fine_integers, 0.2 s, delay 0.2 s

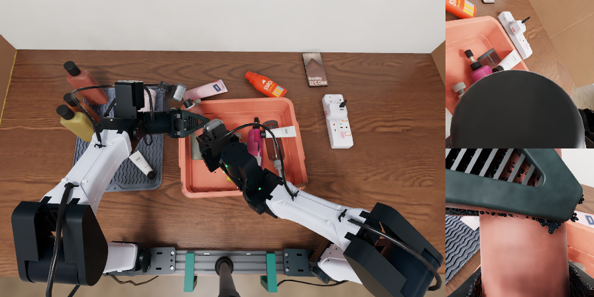R 325 67 189, 75 56 -35, 60 -80 1, 46. L 353 82 223, 22 -92 -32, -52 -39 76, 50. Camera 53 30 802, 36 -1 -93, 1 -100 2
32458,6731,18853,-22065,-7423,-15300,4641,35266,8219,22292,19016,-3897,5889,4972

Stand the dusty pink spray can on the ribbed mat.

32452,6728,18836,-22058,-7417,-15312,7312,35270,8205,22457,18975,-3967,5980,752
